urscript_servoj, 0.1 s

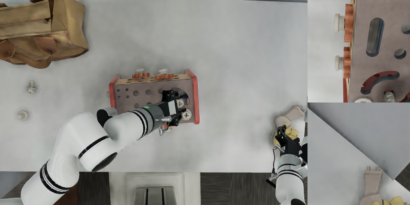R joints 18 75 -135 -114 -161 -90 -79, 287 -413 94, 31 -43 -85, -69 -71 11, 50. L joints -68 -104 108 60 -72 -72 -145, 399 -64 193, 8 -51 -86, 99 16 0, 31. Camera 489 4 858, -13 0 -99, 0 -100 0
servoj([0.3070, 1.3157, -2.3600, -1.9926, -2.8063, -1.5768, -1.3758]) # right
rq_move(49) # right
servoj([-1.1947, -1.8130, 1.8860, 1.0490, -1.2534, -1.2648, -2.5272]) # left
rq_move(127) # left

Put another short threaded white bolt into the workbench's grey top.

rq_move(46) # right
servoj([-1.1110, -1.8097, 1.8687, 1.0948, -1.2699, -1.2290, -2.4752]) # left
rq_move(182) # left
